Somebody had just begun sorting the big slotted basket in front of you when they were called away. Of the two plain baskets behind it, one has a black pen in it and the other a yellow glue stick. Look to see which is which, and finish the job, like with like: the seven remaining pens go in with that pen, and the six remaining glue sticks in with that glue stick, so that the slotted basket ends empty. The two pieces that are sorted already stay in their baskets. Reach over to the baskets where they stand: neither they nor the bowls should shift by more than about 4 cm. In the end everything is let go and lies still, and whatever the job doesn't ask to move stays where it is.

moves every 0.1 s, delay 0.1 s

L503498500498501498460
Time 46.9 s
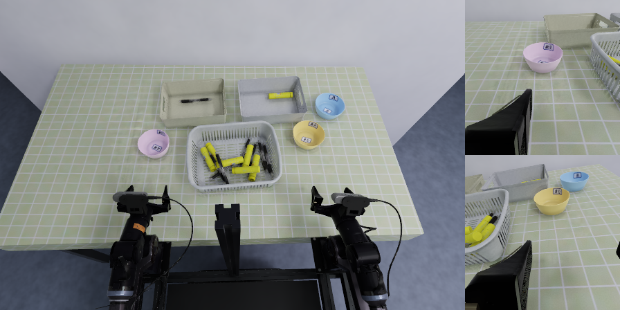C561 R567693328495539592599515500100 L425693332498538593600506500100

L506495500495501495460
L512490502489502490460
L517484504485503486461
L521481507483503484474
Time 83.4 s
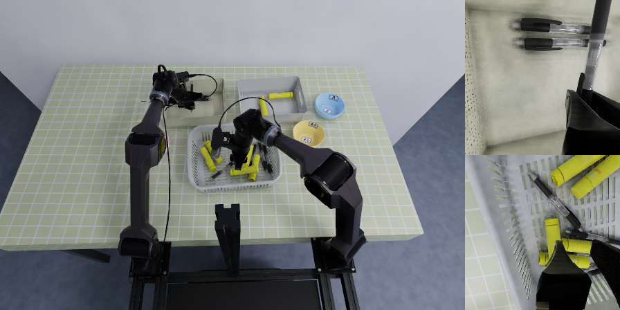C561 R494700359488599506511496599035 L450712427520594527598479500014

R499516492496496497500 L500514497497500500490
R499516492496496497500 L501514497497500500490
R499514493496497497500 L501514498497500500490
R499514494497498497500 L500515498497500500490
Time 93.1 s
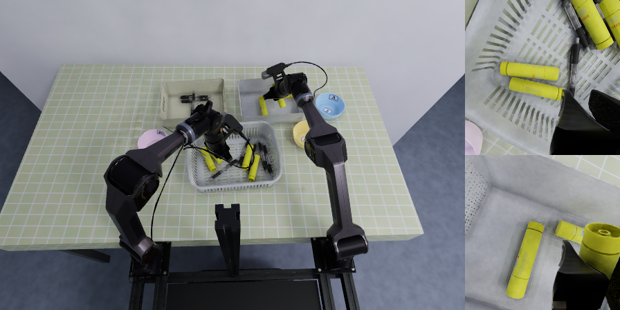C561 R535709440488585552592489538019 L480699364507599510561503421024

R497518502 L508515492
R497516501 L506513493498499499500
R497513501 L504513495497499500500
R497511501 L503513497497498500500
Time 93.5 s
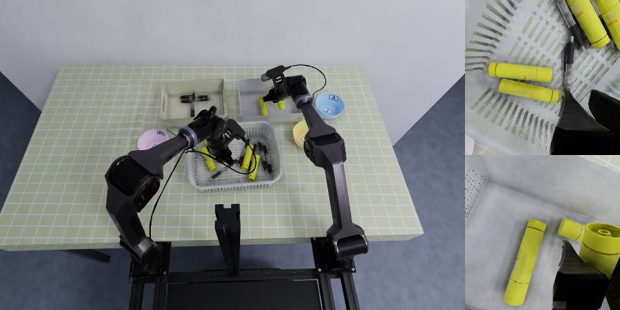C561 R535713440488585551592490538019 L482702361508599509560503420024

R497511500499500501500 L504514497497498500500
R497511500 L503515496497498500500
R497510500 L503513497
R497509500 L503512497
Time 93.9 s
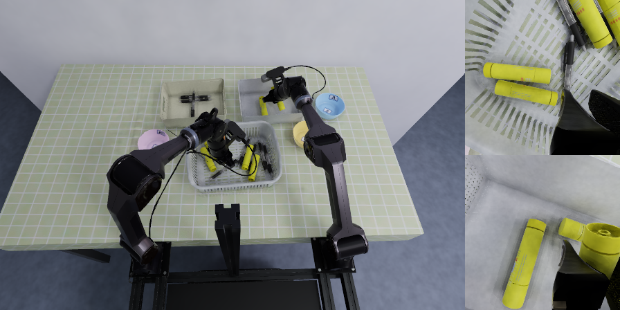C561 R535714440488585551592490538019 L482704361507599508561502421024

R497507500 L503511498
R497506500 L502510498
R497506500 L502508498
R497505500 L501507498
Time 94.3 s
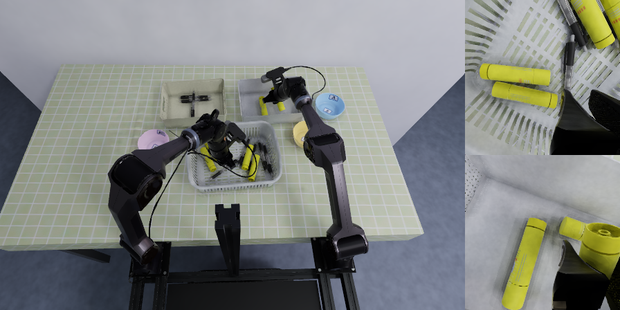C561 R535714440488585551592490538019 L483706361508599508561502421024

R497505500 L501506498
R498504500 L501506498
R499502499 L502506498
L501505498
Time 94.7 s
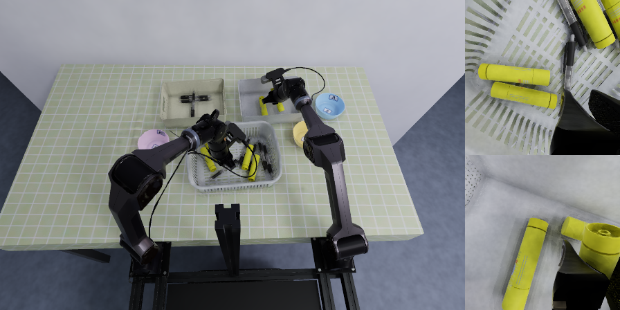C561 R535716440488585550592491538019 L483706360507599508561502421024

L501503499
R499497500
R499497501
R499497501
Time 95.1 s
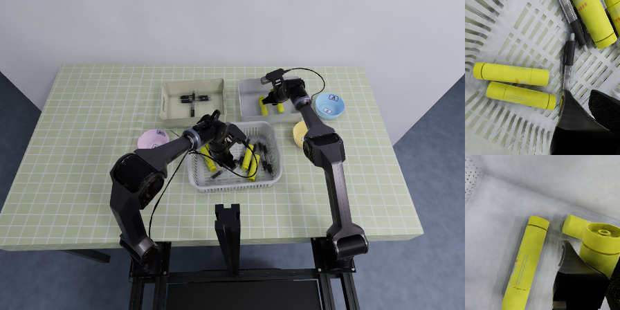C561 R535717440488586550592491538019 L483707360507600506562501421024

R499497501
R499497500
R500498500
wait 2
R500499500500500500516 L500505500
R500499500500500500516 L501511500
R500499500500500500510 L502521500500500499500
L502528500
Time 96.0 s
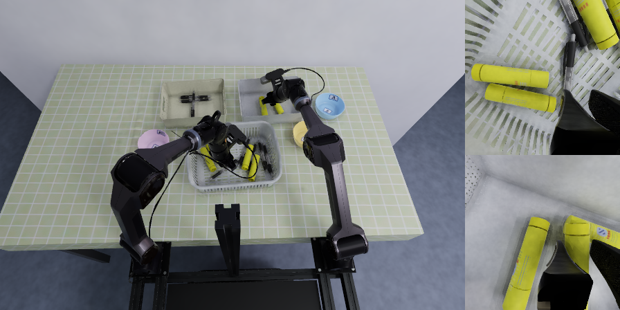C561 R535716440488586550592491538034 L483709360508599507562501421024

R501493499 L502528501
R501487498 L502526502
R501476492 L501520502
R502467488498499500500 L501516501
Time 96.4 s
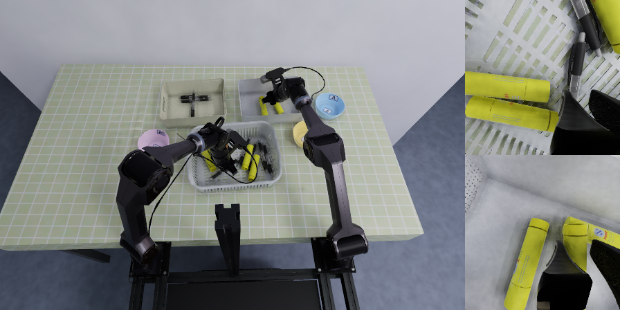C561 R535714440487585551592491538034 L484718360508599506563500422024

R503465481495499499500 L500511500
R504468475493499498500 L500508500
R505474469491500498500 L499505500
R504477465490500498500 L499503499
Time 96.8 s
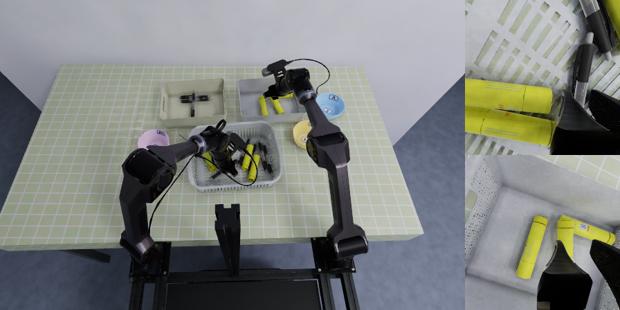C561 R535701435487587548592492539034 L484722361508599507563500422024

R504486463489500498500 L499501499500501500481
R504493463490500498500 L499501499500501500481
R503498468492500498500 L498500499500501500492
R503501473493500498500 L498500499500501500494
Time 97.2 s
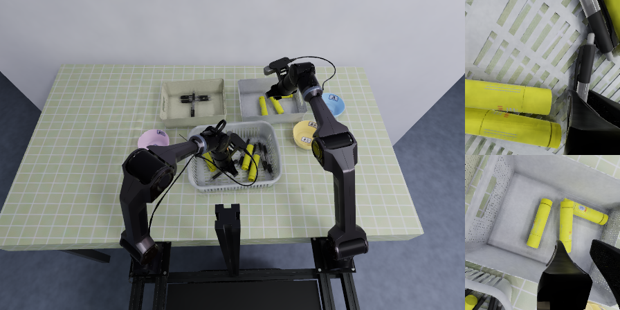C561 R536693425488590541591494541034 L485722361509599507563500422012

R502503481495500498500 L498497499500501500494
R502504485496501499500 L498494499500501500494
R502506490496501499500 L498485499
R502506494497501499500 L498476499
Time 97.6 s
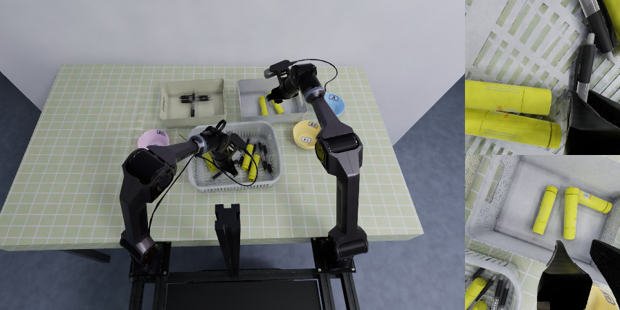C561 R536692419488592538591495541034 L485722361509599507563500422012

R502506497 L499465500
R502505497 L500458502
R502505497 L500457503
R502505497 L500461502502501500490
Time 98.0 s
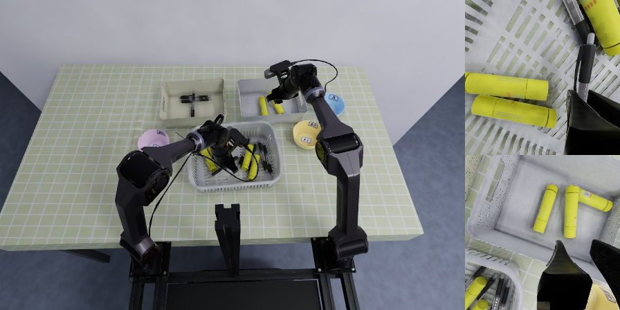C561 R536692419489592537591495541034 L485713361509599506562499422012

R501505497 L499468501
R501504498 L499472501
R501504499 L499476502
R501503499 L499478502
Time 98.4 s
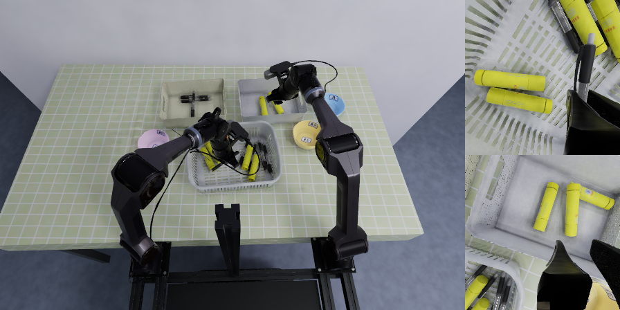C561 R536692418489593536591495540034 L486705361510599507562499421012

R501502499 L499480501
R501502500 L498481501
L498484501
L498484502
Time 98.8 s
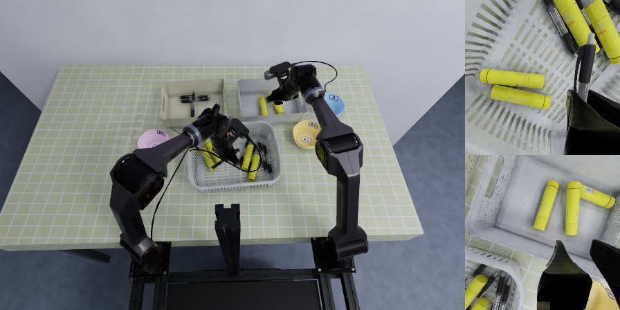C561 R536693418489593536591495540034 L486701361510599506562499421012

L498484502
L498484502
L498487501
L498489501
